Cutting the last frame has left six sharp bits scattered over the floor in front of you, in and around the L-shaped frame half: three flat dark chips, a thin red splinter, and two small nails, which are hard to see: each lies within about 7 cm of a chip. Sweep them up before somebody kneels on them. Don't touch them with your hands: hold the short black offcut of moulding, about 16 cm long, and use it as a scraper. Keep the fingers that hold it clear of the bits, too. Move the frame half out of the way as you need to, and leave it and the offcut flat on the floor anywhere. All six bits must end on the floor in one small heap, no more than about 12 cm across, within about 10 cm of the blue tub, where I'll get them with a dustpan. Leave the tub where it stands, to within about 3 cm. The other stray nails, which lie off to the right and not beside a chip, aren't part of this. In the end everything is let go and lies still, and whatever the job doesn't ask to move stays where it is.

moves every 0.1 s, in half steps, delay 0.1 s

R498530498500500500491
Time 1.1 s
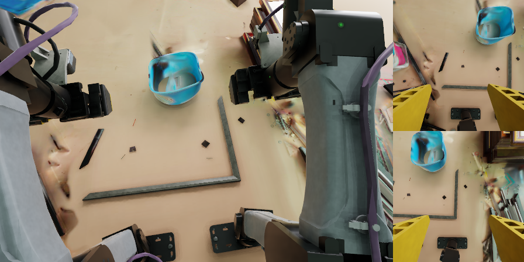C561 R537594329493589545599499517093 L440592315492588546598499518093

R497560495500502500491
R495578495502502500495
R496542501512502500500
R494532511518502499491
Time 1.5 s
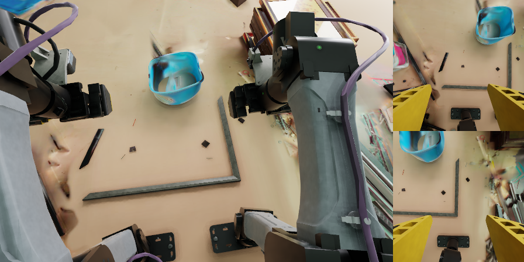C561 R537607326493593537599501516084 L440592315492588546598499518093

R494538513520502500491
R492558509516504501495
R496540511514504501500
R495538515516504499490
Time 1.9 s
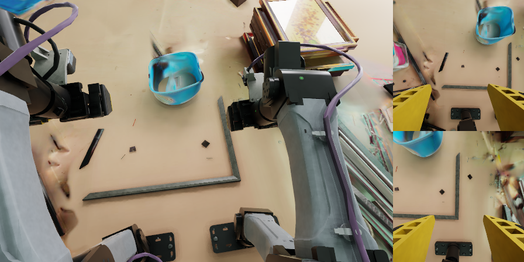C561 R536618324492592538599502516076 L440592315492588546598499518093

R497542518518502499491
R494560511514502499495
R498540514514504499500
R497538518516504499491
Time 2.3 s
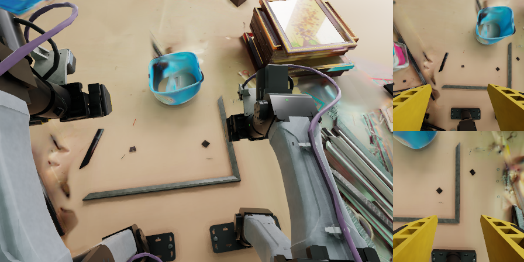C561 R535630323492592538599502515066 L440592315492588546598499518093

R496542520519504497491
R496558513516504499495
R497536516514502499500
R498534520516504499494
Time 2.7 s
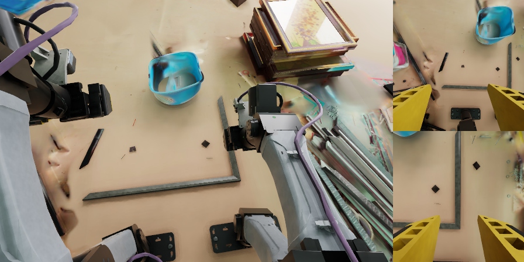C561 R534642321493592538599502514057 L440592315492588546598499518093

R495534526518504499494
R495550517514504499500
R497538518514502499500
R498526522514502499500
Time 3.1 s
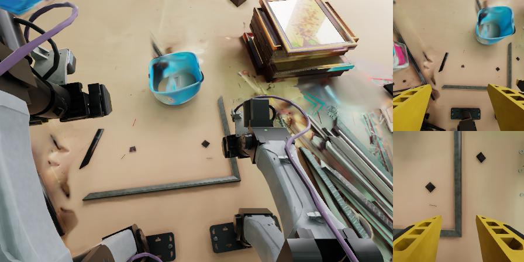C561 R533651320493592539599502513052 L440592315492588546598499518093

R498520524514502499500
R498522520511502498500
R499520516509502497500
R499514516508502499500
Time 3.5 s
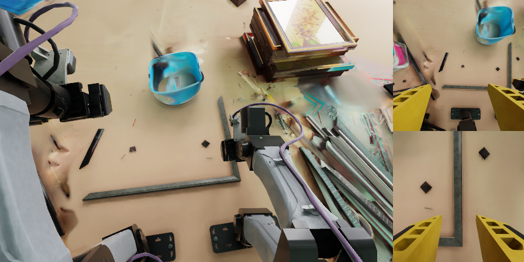C561 R533657321493591541599502513052 L440592315492588546598499518093

R499510516508502499500
R498510514508502499500
R498512512506500499500
R498512510506500499500
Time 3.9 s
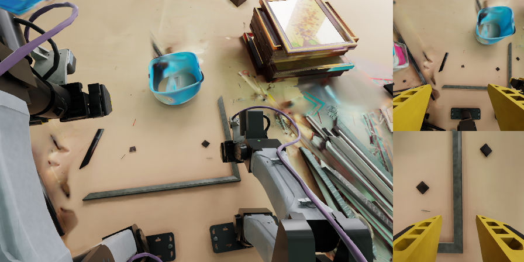C561 R533660321493590542599502513052 L440592315492588546598499518093

R498506512506500499500
R498500512506500499500
R499496514506500499500
R500496512
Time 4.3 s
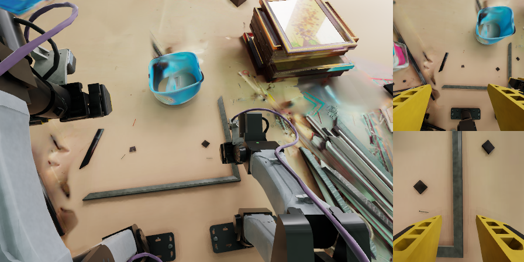C561 R533661321493590543599502513052 L440592315492588546598499518093

R498498510
R499496508
R499496508
R499498508
R499498508
R499498508
R499498506
R499498506
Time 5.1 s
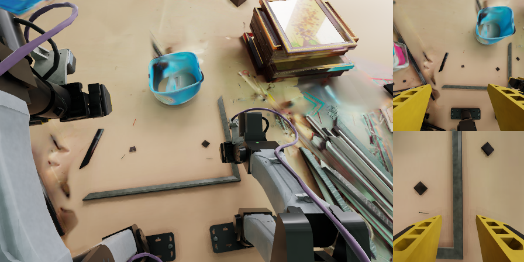C561 R533661322493590543599501513052 L440592315492588546598499518093

R501498506
R501498506
R501498504
R501498504
R501498504
R501496504
R501498504
R501498504
R501498504
R499498504
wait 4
R500504500
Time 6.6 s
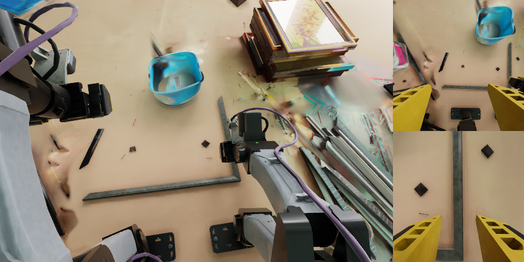C561 R533661322493589544599501513052 L440592315492588546598499518093

R500510500
R500512500
R498514500
R498514502
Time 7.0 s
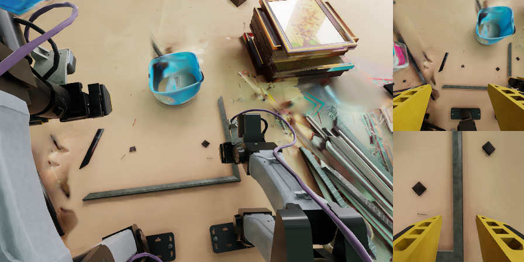C561 R533663322494590544599501513052 L440592315492588546598499518093

R498512502
R497512504
R497512504
R497510504
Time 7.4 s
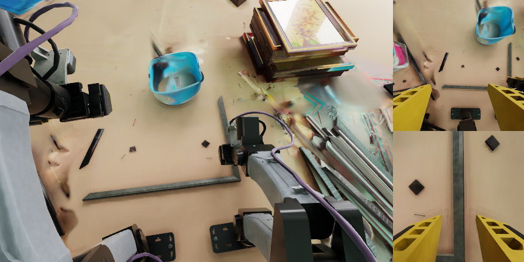C561 R532665322494590544599501513051 L440592315492588546598499518093

R499512504
R499512504
R499512504
R499512504
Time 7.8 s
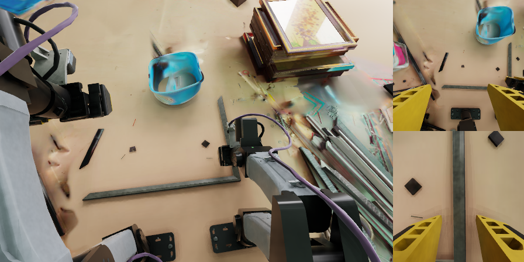C561 R532668322494590544599501513051 L440592315492588546598499518093

R499512504
R499510504
R499512504
R500516502
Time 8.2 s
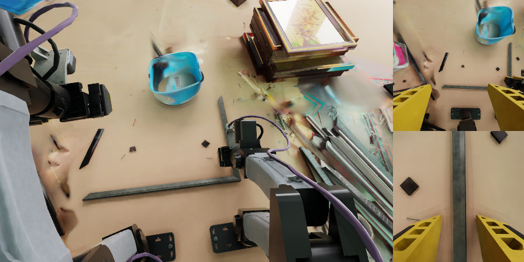C561 R532669322494589545599501513051 L440592315492588546598499518093

R501518496
R500500500500500500500
R500500500500500500500
hold
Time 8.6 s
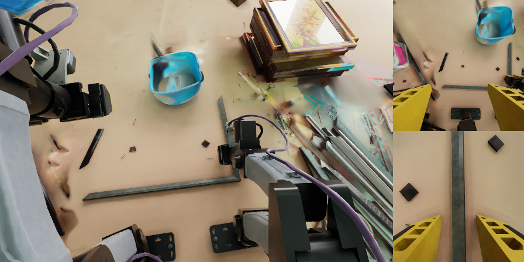C561 R532669324494587548599500512051 L440592315492588546598499518093

hold
R500500498498500500460
R500500498498500500460
R500500498498500500469
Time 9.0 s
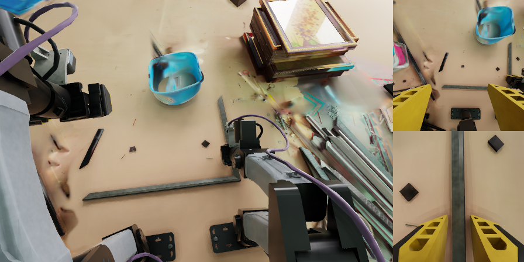C561 R532669324494587548599500512020 L440592315492588546598499518093

R500500498498500500481
R500500498498500500481
R500500498498500500481
R501484496
R501468494
R505452485
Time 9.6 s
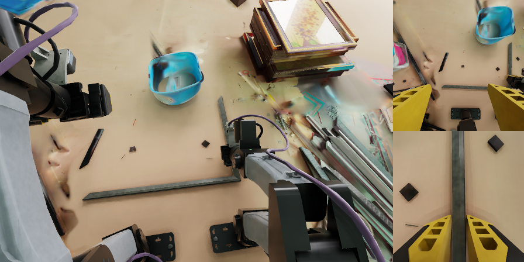C561 R532669324494588548599500512020 L440592315492588546598499518093

R506442481
R514440470
R520444459
R517462464
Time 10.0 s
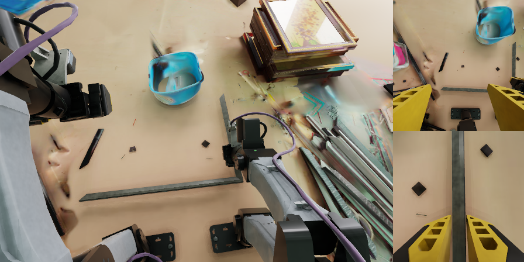C561 R533662321495587549599499511020 L440592315492588546598499518093

R506476477497494504490
R496488491497492504490
R494486499499494504490
R491482504503494505490
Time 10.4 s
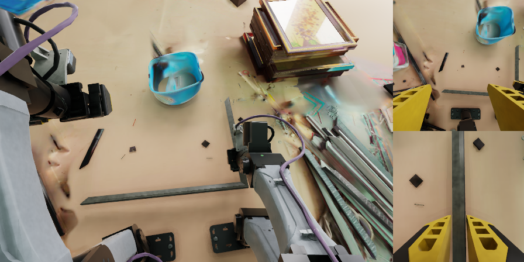C561 R536660317497589546599498510020 L440592315492588546598499518093

R493482507503494505490
R492480509505494505490
R492480509505494505490
R492480509505494505490
R492480509505494505490
R492480509505494505490
R492480509505494505490
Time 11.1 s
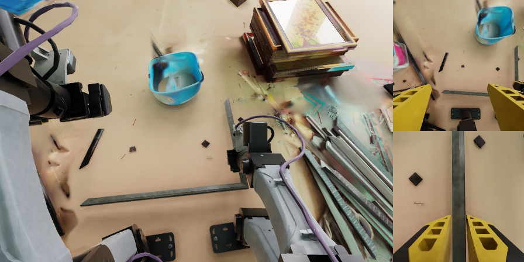C561 R536661316497589546599498511020 L440592315492588546598499518093

R494482509505496505490
R494486509506498503490
R497492504
R498496502
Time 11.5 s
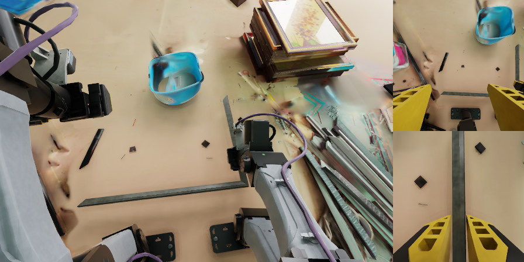C561 R535659317495588547599499512020 L440592315492588546598499518093

R498496502
R498496502
R498496502
R498498502
R498496502
R498496502
R498496502
R498496502
R498498502
R528498501
R557498498
R553498497
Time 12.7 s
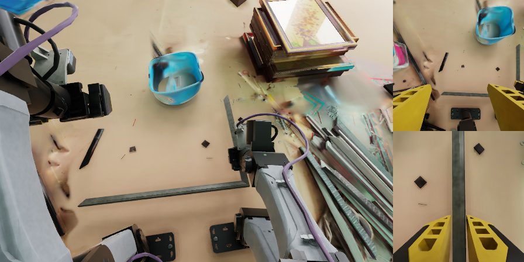C561 R538658317495588548599500510020 L440592315492588546598499518093

R552500495500492500490
R552502495498488502490
R544506494498490502490
R546506494498488502490
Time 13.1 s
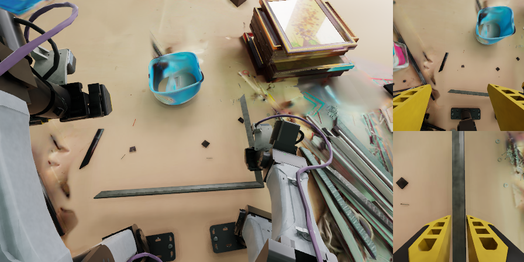C561 R550657316498587549600499506020 L440592315492588546598499518093

R550506495497486504490
R543506496497490504490
R547506496500488502490
R550506493499486504490
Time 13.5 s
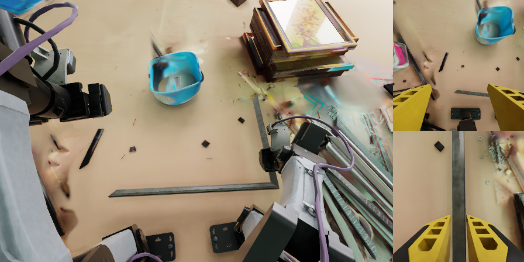C561 R559657316497587548600499507020 L440592315492588546598499518093

R540508493499490506490
R536514492499490504490
R528522491499488506490
R522522492497492506490
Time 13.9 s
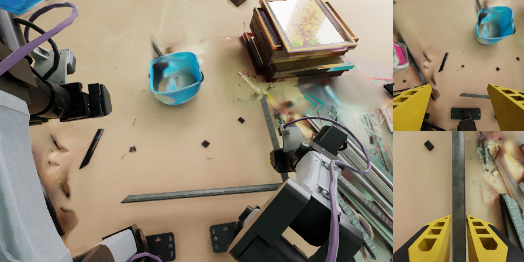C561 R569658315496587549600499509020 L440592315492588546598499518093

R516532493499494504490
R505536497501492504490
R503538496501494504490
R499542494
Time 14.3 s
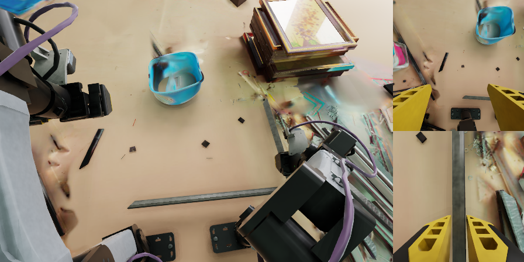C561 R572660314495588548599500510020 L440592315492588546598499518093

R493540493
R490544490
R488544490499498506490
R488542490499500506490
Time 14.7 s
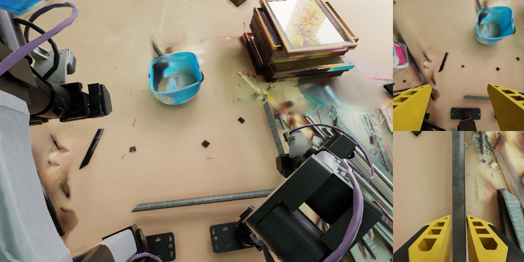C561 R573663314496588548599499511020 L440592315492588546598499518093

R487540492501500506490
R488540490499500506490
R486536489499500508490
R485530491499498508490
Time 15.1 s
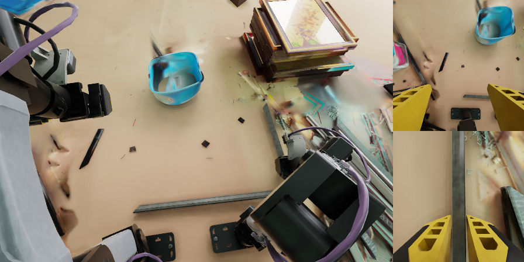C561 R574666313496587548599498511020 L440592315492588546598499518093

R485526491499500508490
R483524491499500508490
R483524491499500508490
R482524489499500508490
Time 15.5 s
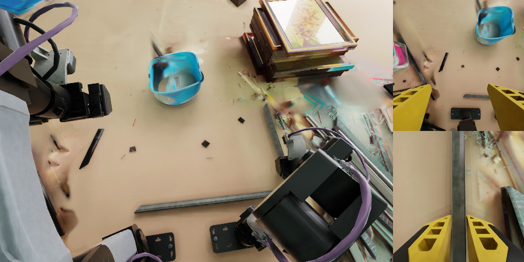C561 R574667314496587549599498511020 L440592315492588546598499518093

R482524489499500508490
R480524488499500508490
R482524489499500508490
R482524489499500508490
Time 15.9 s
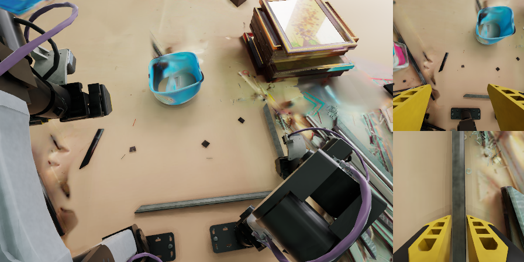C561 R574667313496587549599498511020 L440592315492588546598499518093

R483522491499500508490
R484522489499500508490
R484522489499500508490
R484522489499500508490
R481522491499498508490
R481522491499498508490
R483520491497498508490
R487516494497500506490
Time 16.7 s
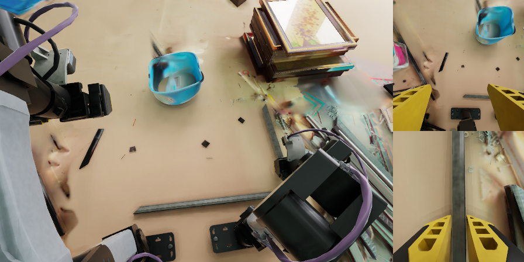C561 R573668313495587549599499512020 L440592315492588546598499518093

R487516494497500506490
R489516494499500506490
R487516494499500506490
R487516494497500506490
R487516492497500506490
R487516492497500506490
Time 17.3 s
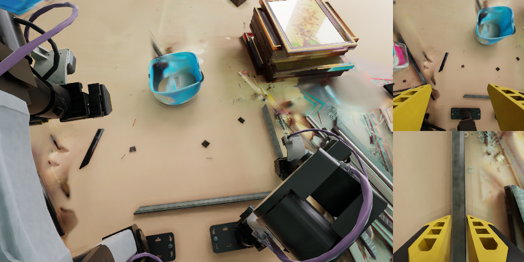C561 R573668313495587549599499512020 L440592315492588546598499518093

R487516492497500506490
R487516492497500506490
R483520491497500506490
R481522493497500506490
R485516495499500504526
R488512498499500504526
R491512496499502504521
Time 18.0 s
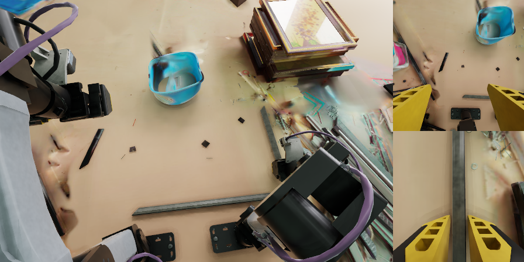C561 R572669313494587549599500512034 L440592315492588546598499518093

R493512493
R493512493
R491512492
R493480493495502503500
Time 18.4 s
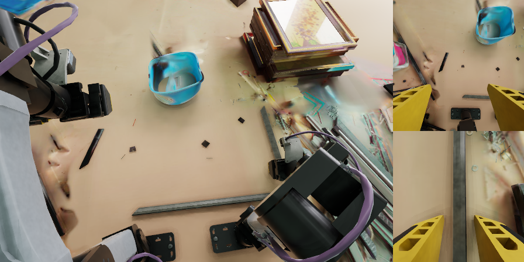C561 R572669313494586550599500512045 L440592315492588546598499518093

R493448493
R497416495
R504394499
R507392497495502503500
R504400491491504506500
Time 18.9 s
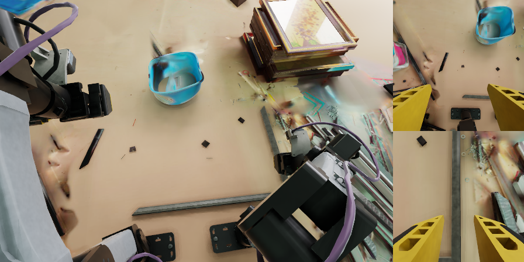C561 R574657315496585552599497512045 L440592315492588546598499518093

R515400486488514510500
R527394487488522510500
R543390489488528508500
R550392491486532508500
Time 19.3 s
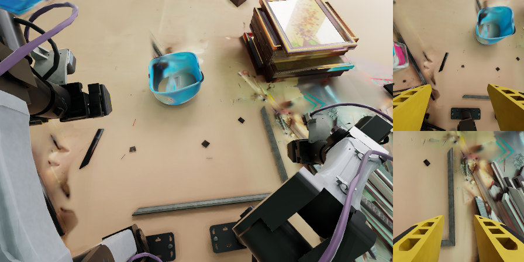C561 R581636317500585553600497506045 L440592315492588546598499518093

R555402488484534511500
R555408486483536513500
R555410486483538513500
R553408485484538511500
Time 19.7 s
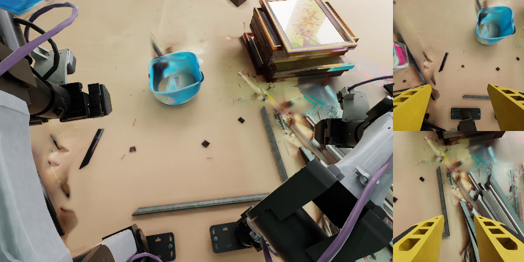C561 R591620319506585552600497494045 L440592315492588546598499518093

R553406487484538511500
R553408485484538511500
R532446479484530511500
R509484475483520513500
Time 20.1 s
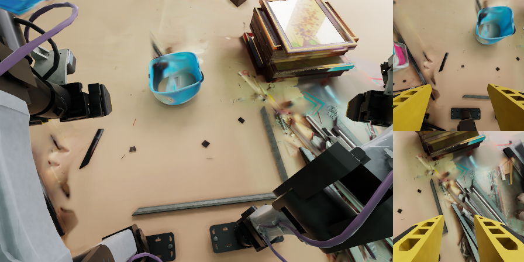C561 R603602322514585551598497479045 L440592315492588546598499518093

R489514470483514515500
R492514476486510512500
R499506482489508504500
R503502484489508502500
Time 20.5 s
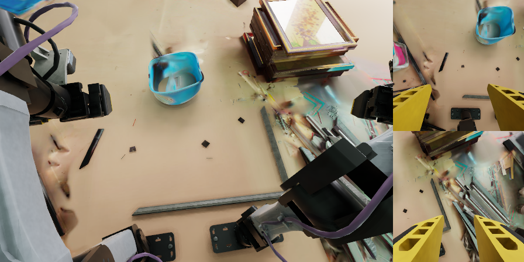C561 R602601320511587547597501475045 L440592315492588546598499518093

R503502484492508501500
R504502487492508501500
R504502487492508501500
R504502487492508501500
R504502487492508501500
R504502487492506501500
R504502487492506501500
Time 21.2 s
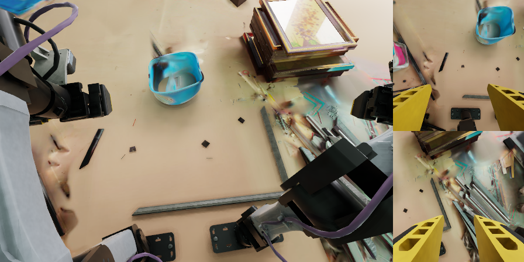C561 R602602320511588546597502475045 L440592315492588546598499518093

R504500489494506501500
R504500491494506501500
R504500491496506501500
R503500492496504499500
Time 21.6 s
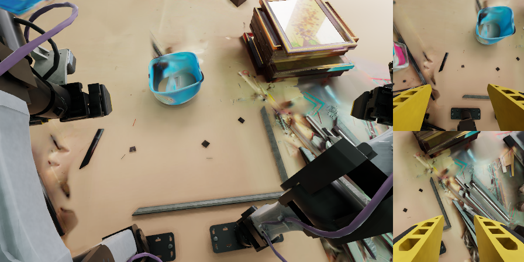C561 R602602319511588545597502474045 L440592315492588546598499518093

R503500492496504499500
R503500492496504499500
R503500492496504499500
R503500492496504499500
R503500492496504499500
R503498492
R501498494
R501498496
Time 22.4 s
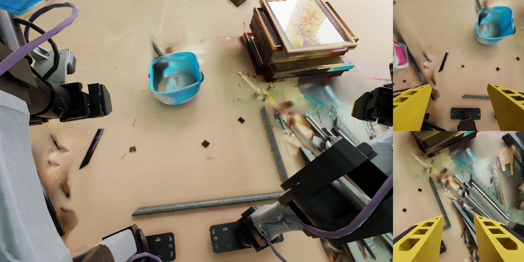C561 R602602319512589544596501473045 L440592315492588546598499518093

hold
hold
L487528502500504502500
L475554502499510504500
L467576502501514504500
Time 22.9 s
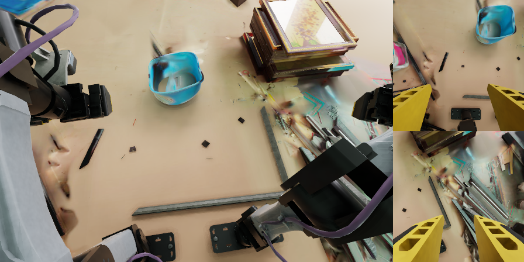C561 R602602318512589544596501472045 L439595315492589545598500517093

L464572508507518507493
L467562516514522511493
L466556520516522511500
L466558522516522511500
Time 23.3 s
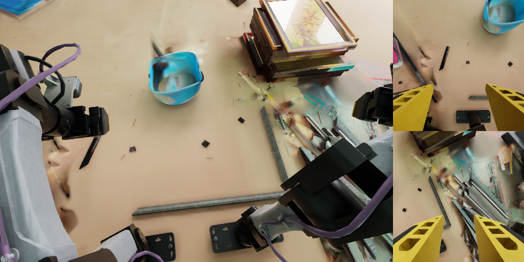C561 R602602318512589544596501472045 L433610313494591541599501513087

L464560522516524511500
L464560520514524511500
L464560520514524511493
L464564522514524511493
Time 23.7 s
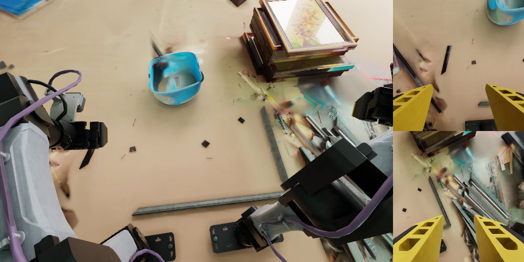C561 R602602318512589544596501472045 L428622313495590542600504505085

L464572522512524510500
L462578522511524508500
L461578523509524508500
L462574522511522508500
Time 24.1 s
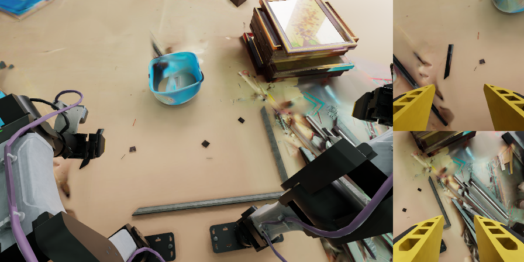C561 R602602318512589544596501472045 L422635314495590544600507496080

L462574522511522508493
L464572518511522508493
L466564518509522508500
L472552517509516506500
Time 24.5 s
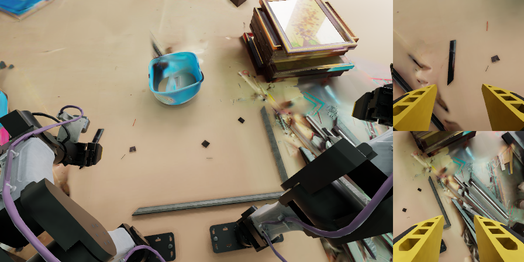C561 R602602318512589544596501472045 L416647315496589545599510489074

L477542516509512504500
L481534513508508501500
L486532508506506499500
L491528504504506499500
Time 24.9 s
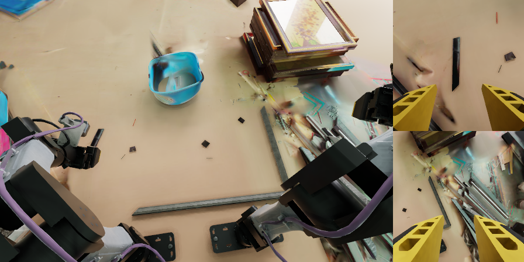C561 R602602318512589544596501472045 L412653317495588547598513485074

L493526503505504497500
L496526501505504497500
L498528502503504496500
L500528500503504494500
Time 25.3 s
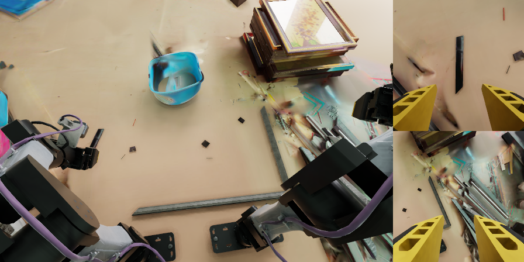C561 R602602318512589544596501472045 L409656317495588548598515484074

L500524500503504494500
L502520498503504494500
L506516499503504494500
L508514499503504494500
